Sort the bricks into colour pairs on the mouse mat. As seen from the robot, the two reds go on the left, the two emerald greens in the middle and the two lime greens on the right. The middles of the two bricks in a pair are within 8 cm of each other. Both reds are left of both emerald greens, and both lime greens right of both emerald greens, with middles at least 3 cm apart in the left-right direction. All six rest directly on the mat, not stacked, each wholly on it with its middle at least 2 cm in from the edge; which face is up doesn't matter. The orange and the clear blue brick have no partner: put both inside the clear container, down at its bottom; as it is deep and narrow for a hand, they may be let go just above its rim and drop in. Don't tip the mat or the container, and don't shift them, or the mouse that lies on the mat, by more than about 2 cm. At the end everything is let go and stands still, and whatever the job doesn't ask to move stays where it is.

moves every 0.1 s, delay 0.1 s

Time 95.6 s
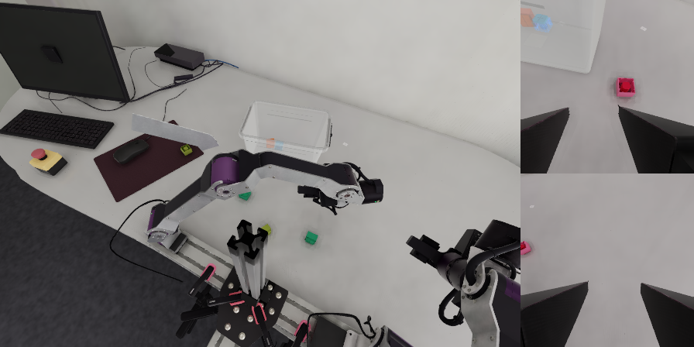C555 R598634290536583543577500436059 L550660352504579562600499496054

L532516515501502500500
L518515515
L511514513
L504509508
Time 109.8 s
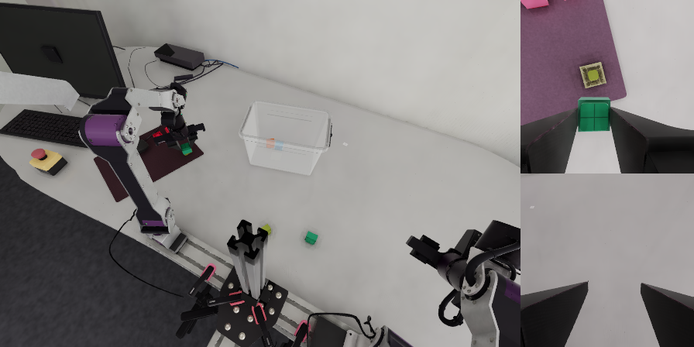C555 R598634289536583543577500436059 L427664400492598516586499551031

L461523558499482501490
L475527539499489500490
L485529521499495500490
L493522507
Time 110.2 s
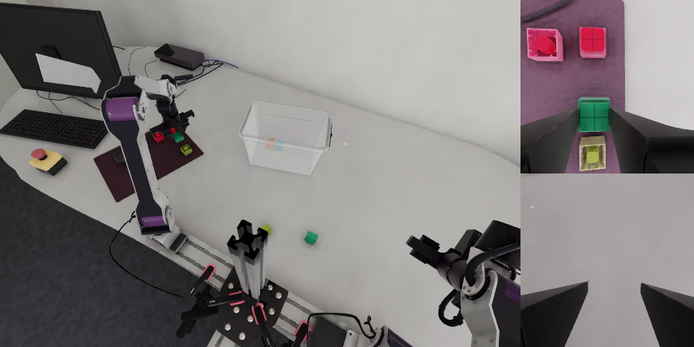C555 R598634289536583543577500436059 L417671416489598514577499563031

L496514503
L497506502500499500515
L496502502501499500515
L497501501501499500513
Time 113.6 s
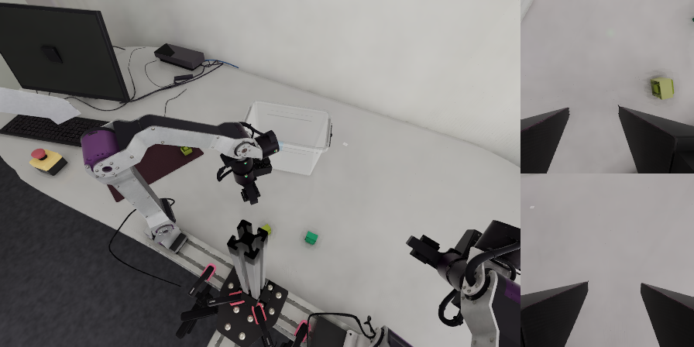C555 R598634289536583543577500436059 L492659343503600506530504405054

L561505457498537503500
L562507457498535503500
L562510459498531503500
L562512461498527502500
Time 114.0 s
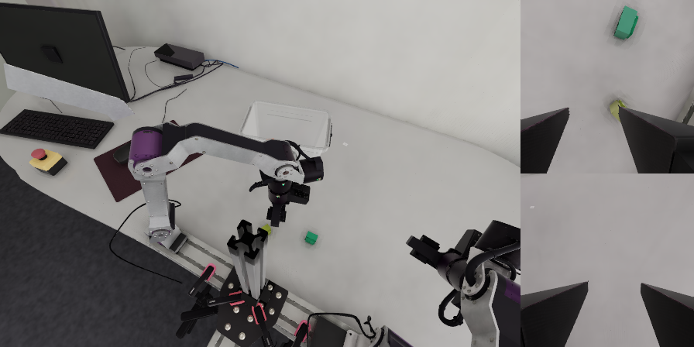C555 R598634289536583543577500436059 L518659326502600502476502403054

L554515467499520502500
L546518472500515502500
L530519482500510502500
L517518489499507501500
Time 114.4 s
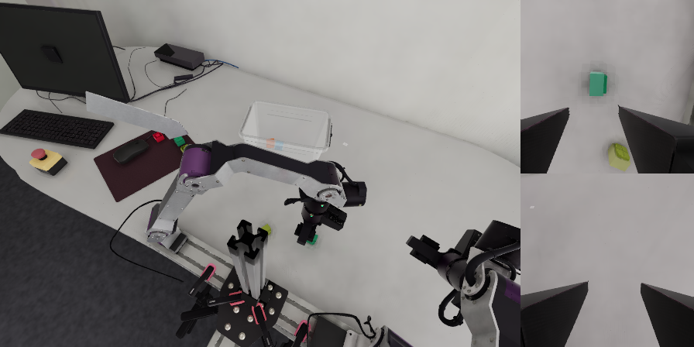C555 R598634289536583543577500436059 L536664317501600501456501410054

L507511494500504501500
L503505497
L502501497
L501501497
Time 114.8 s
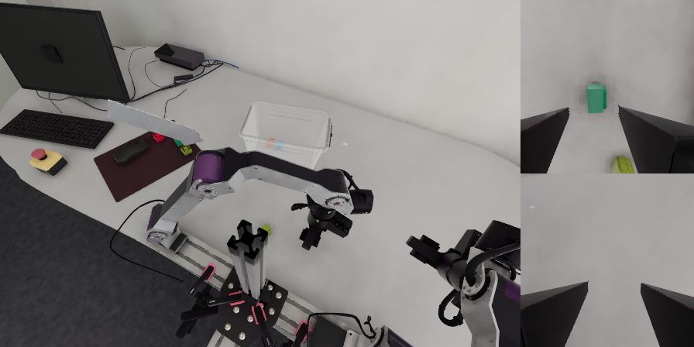C555 R598634289536583543577500436059 L537667316500600501454501411054

L500501497
L500501497
L500501498
hold
hold
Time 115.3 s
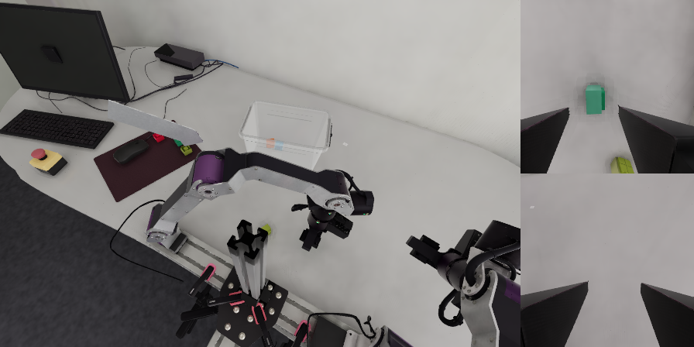C555 R598634289536583543577500436059 L537667316500600501453501412054

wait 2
L501508499500498500492
L501516498500497500492
L499523498499497501500
L497526499
L497520500
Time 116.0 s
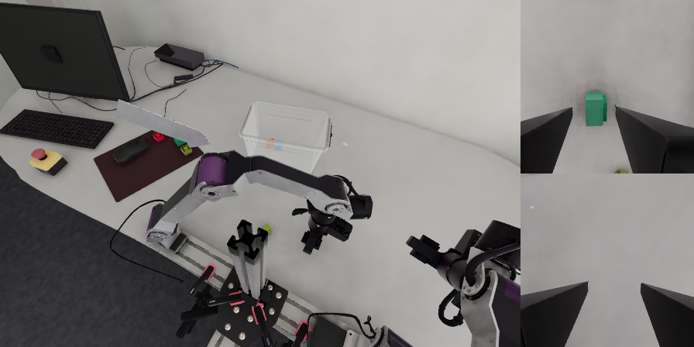C555 R598634289536583543577500436059 L538672315501600501454501411047

L497514500
L498507500500498500460
L498505500500498500460
L498503499500499500469
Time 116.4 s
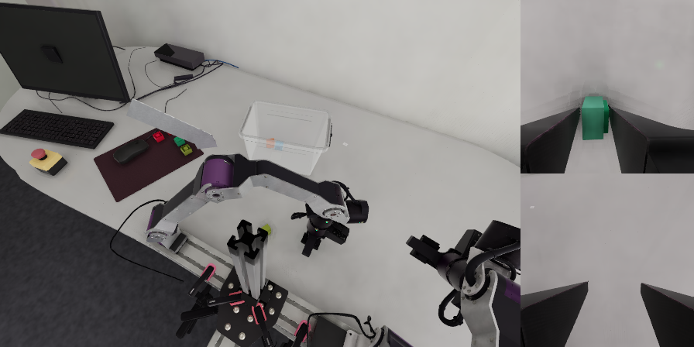C555 R598634289536583543577500436059 L538677315501600501455501411026

L499502499500499500480
L499502499499499501480
L499502500499499501481
L498502500
L498502500
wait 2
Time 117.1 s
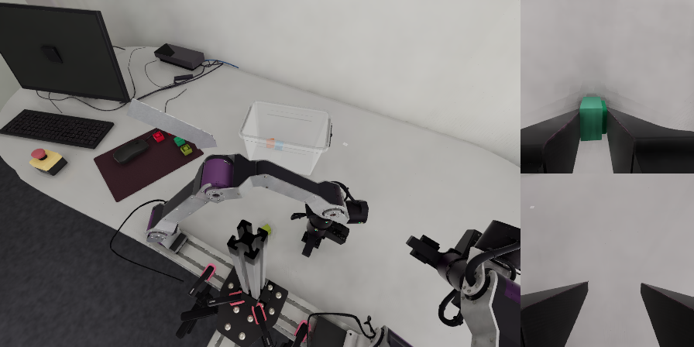C555 R598634289536583543577500436059 L538677315501600501456501410021

L499490500
L499478500
L485471507501495499490
L474466514501490497490
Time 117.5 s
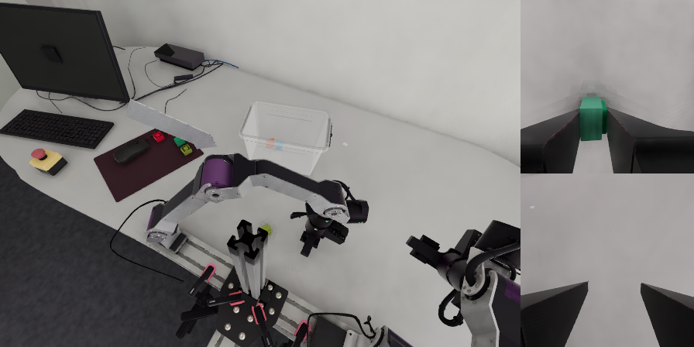C555 R598634289536583543577500436059 L535673315498600500458499409021

L453471524501483498490
L441477531501478498490
L434482535501474499490
L434484536501470498490
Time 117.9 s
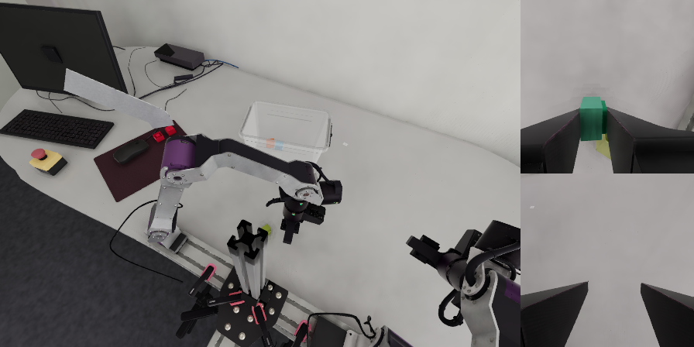C555 R598634289536583543577500436059 L514666324498600500486499401021

L435487538501466498490
L435489539501464498490
L437490540501462498490
L437492540502460498490
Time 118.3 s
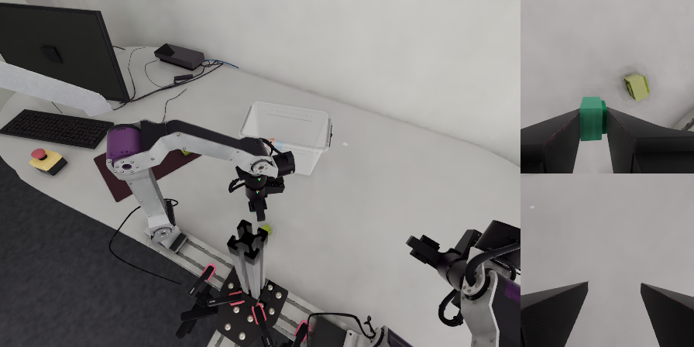C555 R598634289536583543577500436059 L492664337498600499528500404021

L438494540502458498490
L439495541502457499490
L441496542502457499490
L442497542501458500490
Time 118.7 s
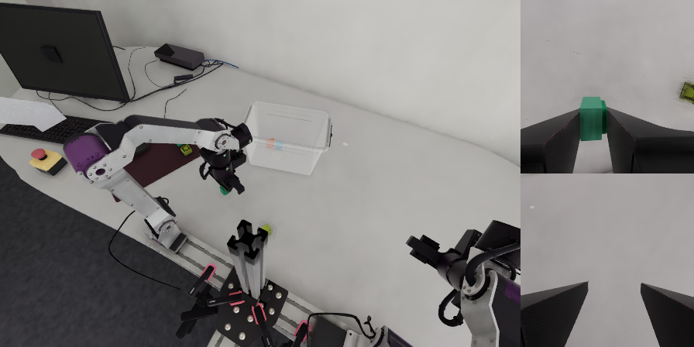C555 R598634289536583543577500436059 L469663352500600499576500434021

L441498543501458500490
L440499544501457500490
L440500547501458500490
L441501548501460501490
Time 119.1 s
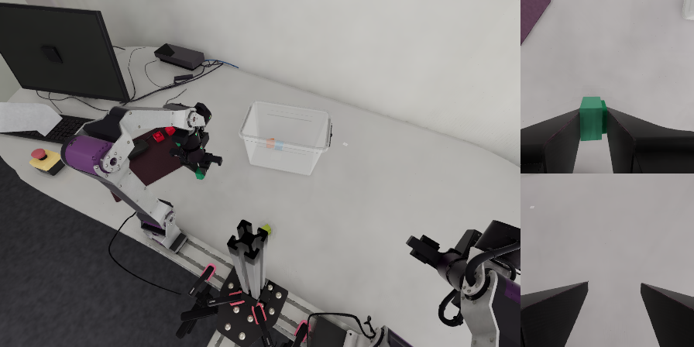C555 R598634289536583543577500436059 L444663370500600499600500493021

L442504550501462501490
L442505550501465501490
L442507552500469501490
L443509552500472501490
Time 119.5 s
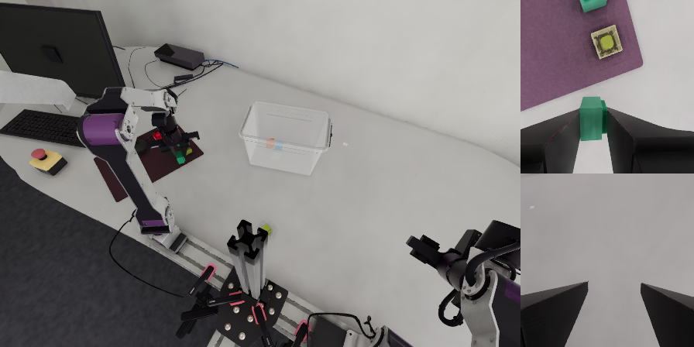C555 R598634289536583543577500436059 L423664389501600500591499541021

L447514551500477501490
L450518548500481501490
L467522532500489501490
L482525516499495501490
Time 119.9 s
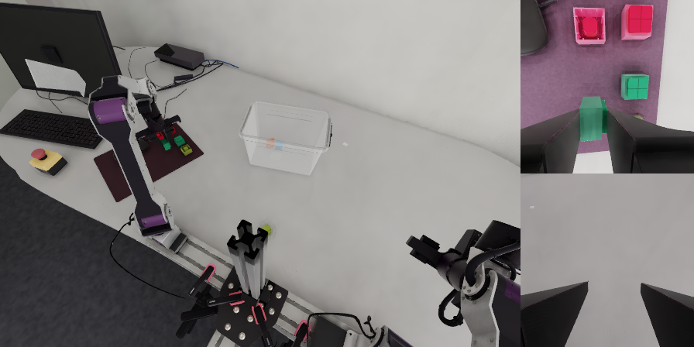C555 R598634289536583543577500436059 L407670405500600501578499562021

L494519504
L497512501
L497505501501499501518
L497502503502499501518
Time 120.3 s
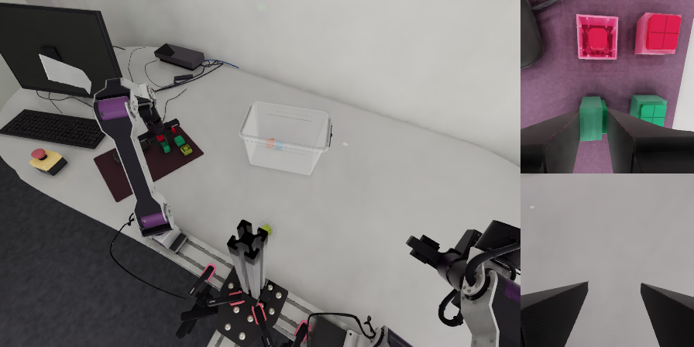C555 R598634289536583543577500436059 L405676407501600499577500564022

L497501502501500501513
L498499500
L498498500
L498497500
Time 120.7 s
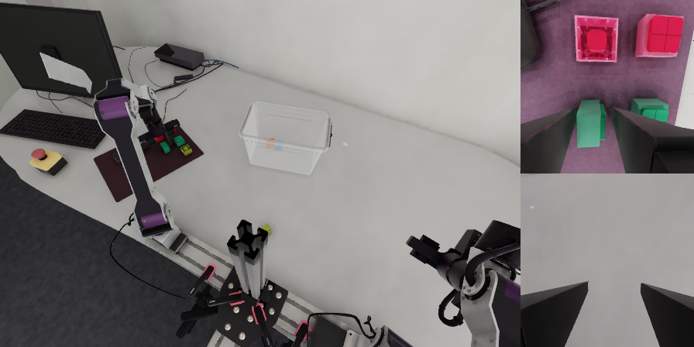C555 R598634289536583543577500436059 L405678408501600499576500565037

L498497501
L498498501
L498498500
hold
L499498501
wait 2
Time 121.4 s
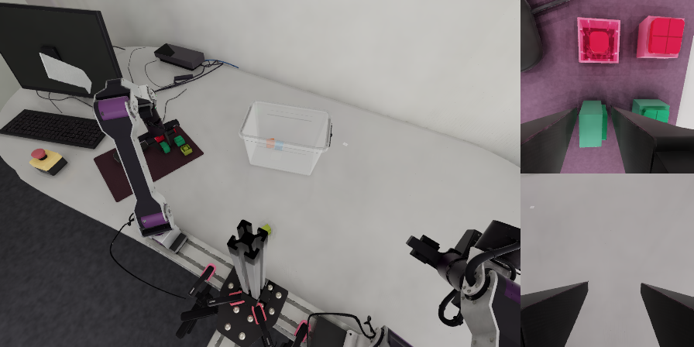C555 R598634289536583543577500436059 L404677408500600499576500565037

hold
L500489500
L500478500
L513471490501505500500
L525470481502508500500
L543475465501515500517
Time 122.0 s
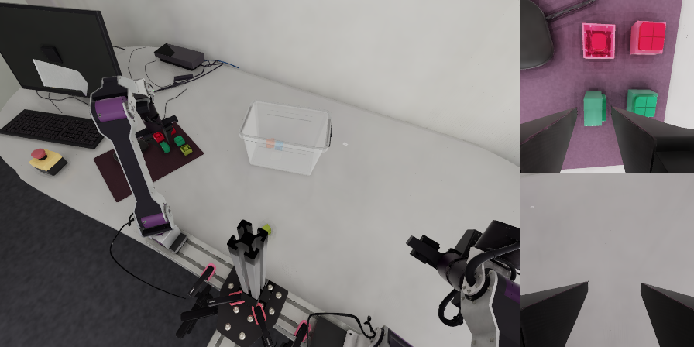C555 R598634289536583543577500436059 L406670405500600500578500563037

L554479457500520500517
L559484451500525500509
L558487451501528500500
L557490450500530500500
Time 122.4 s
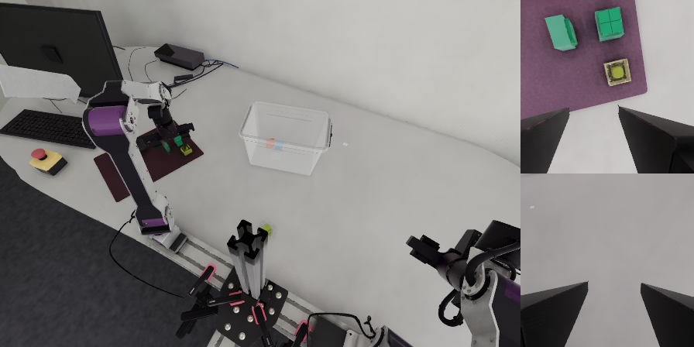C555 R598634289536583543577500436059 L426663389500600499592500539054

L557491451501531500500
L558493451501533500500
L557494450500535500500
L556496450500535500500
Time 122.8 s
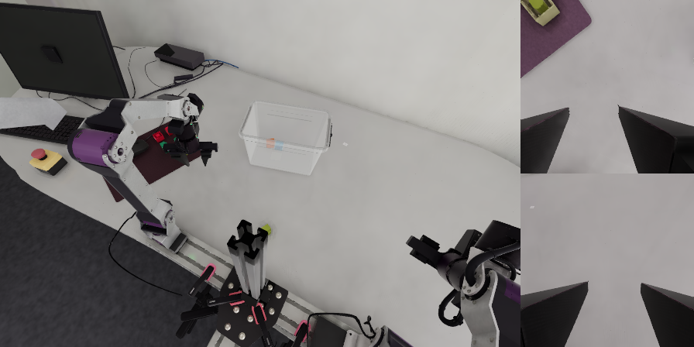C555 R598634289536583543577500436059 L448660371500600500600500498054

L555497450500535499500
L554499451500534499500
L554500451500533500500
L555502450499531500500
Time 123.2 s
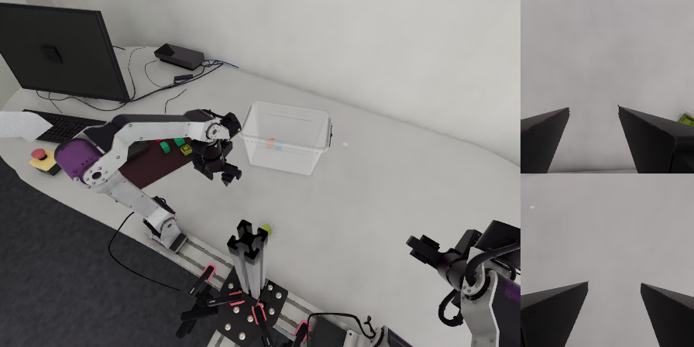C555 R598634289536583543577500436059 L469659353500600501589500454054

L556503449499530500500
L556507449499527501500
L557510449499525500500
L549514455499520501500
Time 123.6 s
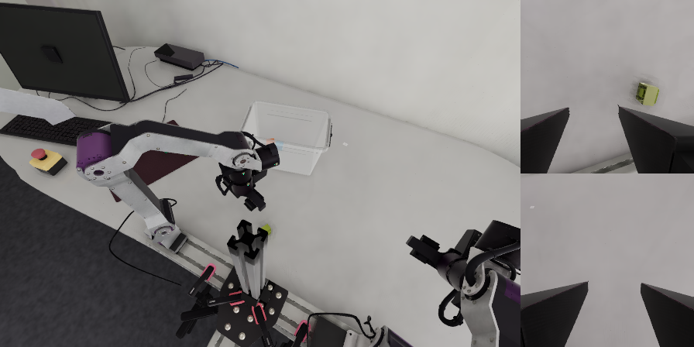C555 R598634289536583543577500436059 L490660334500600501566500425054

L540517461499514501500
L525518475499508501500
L514517485499505501500
L505511493
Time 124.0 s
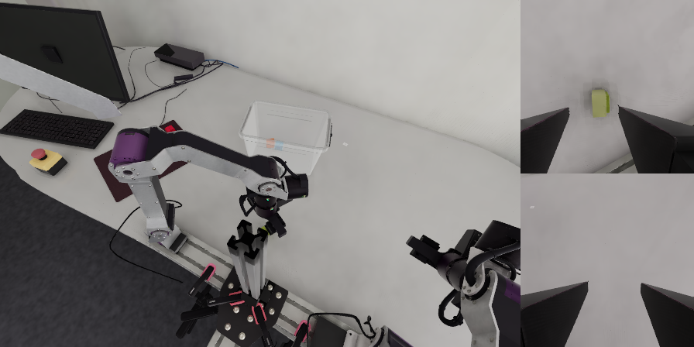C555 R598634289536583543577500436059 L504665322501600500553500415054

L502505495
L501501497
L501501497
L501501497
L501501497
L501501498
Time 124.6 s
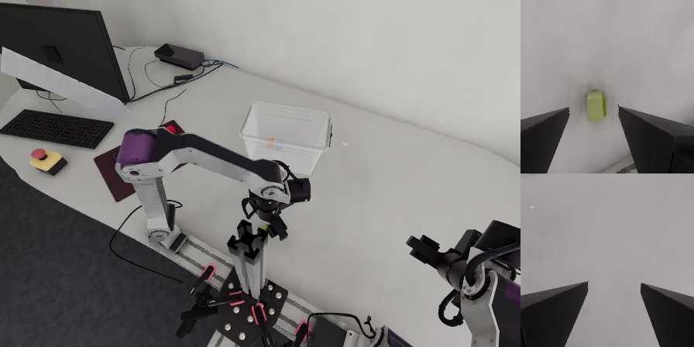C555 R598634289536583543577500436059 L504667321500600500552500415054

hold
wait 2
L498507498500498500493
L495515496501495500493
L493522496500496502500
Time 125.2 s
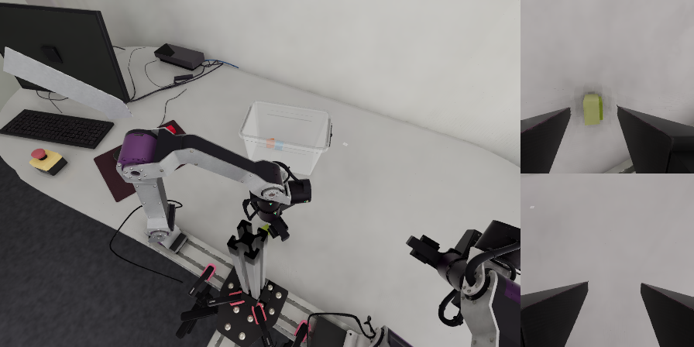C555 R598634289536583543577500436059 L505668321502600500554499416049

L492526497500497502500
L494521499
L494514499
L497508500500500502460
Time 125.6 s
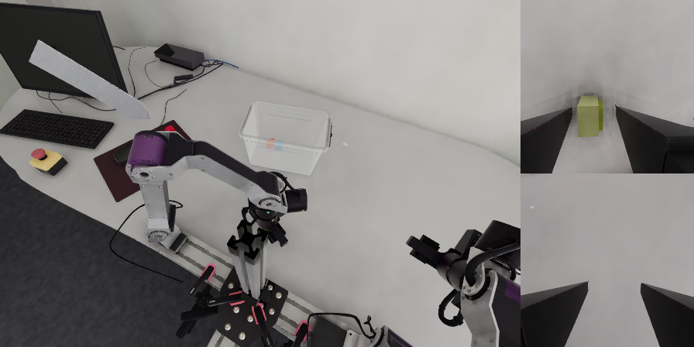C555 R598634289536583543577500436059 L504676320501600500558499418048

L498505500500500501460
L498503501500500501469
L498502501501500501481
L497502501500500501481
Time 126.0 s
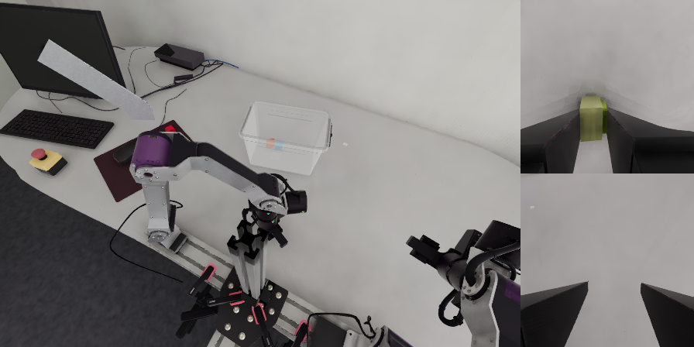C555 R598634289536583543577500436059 L504677320501600500558499418020

L497502500500500501481
L497502501
L497502501
L498502500
L498502500
L498491500
L498480500
L490471510500496499490
L486465519501492496490
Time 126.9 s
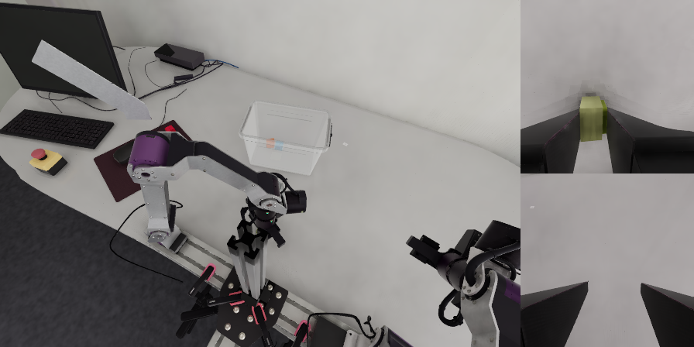C555 R598634289536583543577500436059 L501675320497600499558501419020

L469470534501484497490
L455476543501479498490
L448483549501473498490
L447486549501470498490
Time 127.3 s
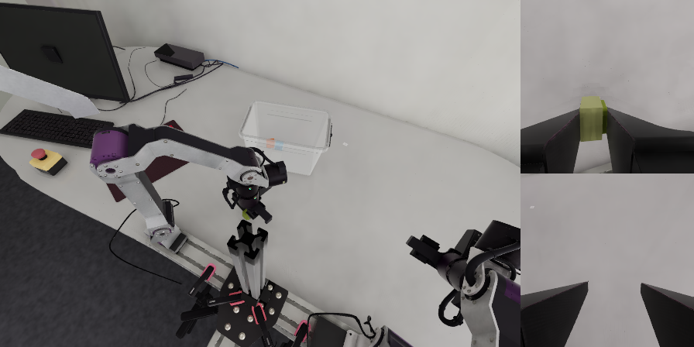C555 R598634289536583543577500436059 L488666332499600499574501433020

L447490547501468498490
L448492546502467498490
L449494545502466499490
L449495544501465500490
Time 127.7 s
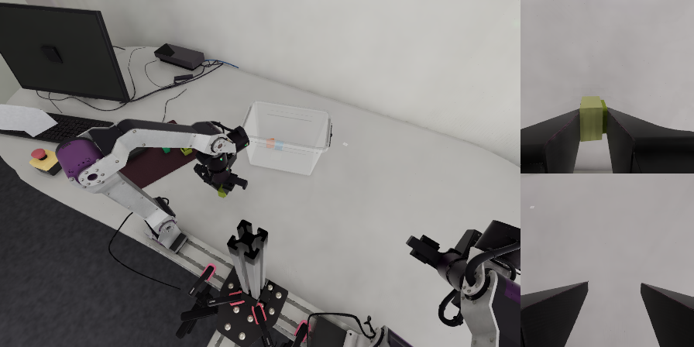C555 R598634289536583543577500436059 L468663350500600500595500470020

L447497546501465500490
L446499548501464500490
L444501549501465500490
L443503550501466500490
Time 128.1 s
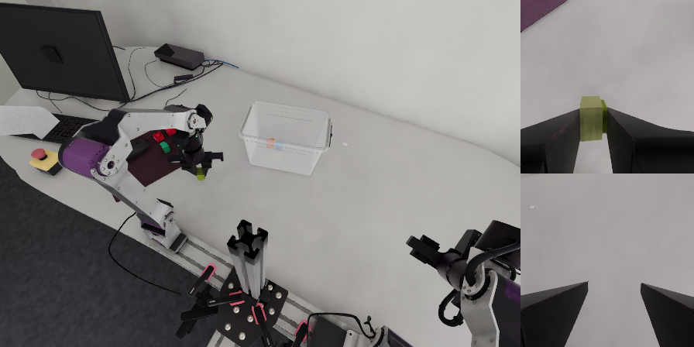C555 R598634289536583543577500436059 L447663367500600499599501516020

L443506550501468500490
L443508549500471500490
L446515545500477500490
L450520543500482500490
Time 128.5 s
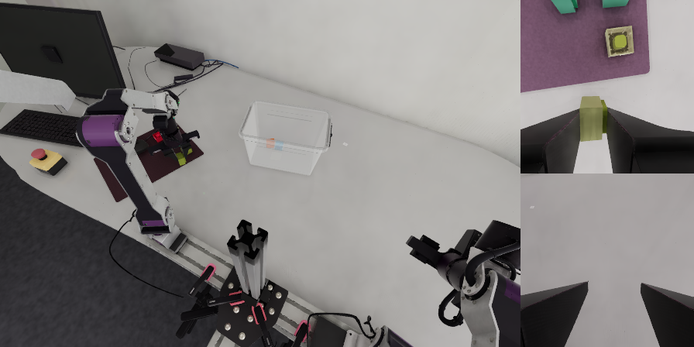C555 R598634289536583543577500436059 L424666387500600500583500556020

L468524526500489500490
L484525513500494500490
L495518503
L498512501
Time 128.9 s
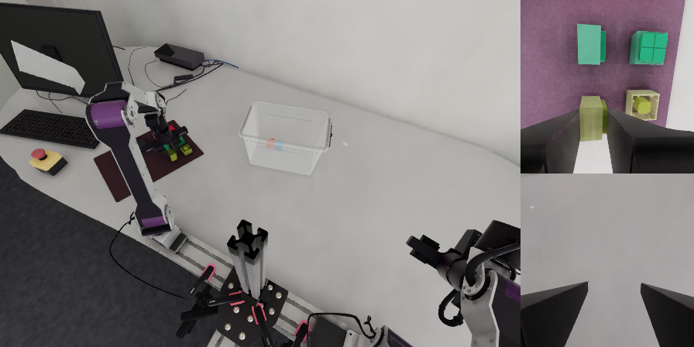C555 R598634289536583543577500436059 L416674394500600500577500564020

L498506501501499500518
L498503501501499500518
L498500501501499500514
L498499501
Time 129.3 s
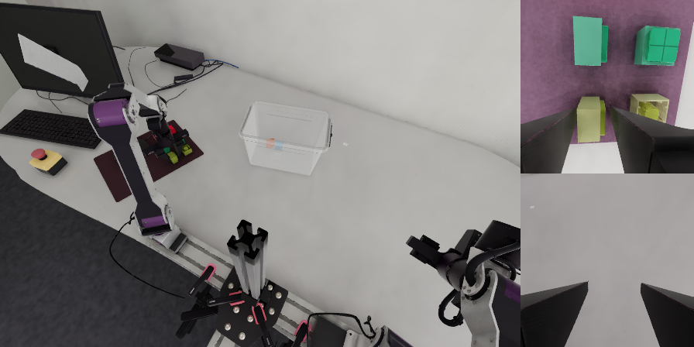C555 R598634289536583543577500436059 L416677394500600500577500564036

L498498502
L498498502
L498498502
L499498502
L499498501
